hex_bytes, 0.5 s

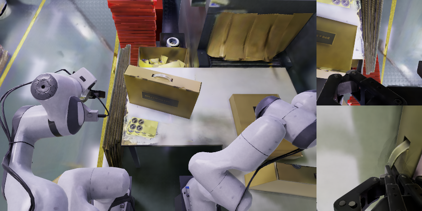R 844 1056 483, -12 95 30, -99 -11 -3, 5. L -275 694 444, 1 87 49, -100 0 1, 87. Camera 1100, 2 87 50, 100 -2 0

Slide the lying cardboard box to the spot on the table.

5567957A47F97E5810FF580080080080080080000B
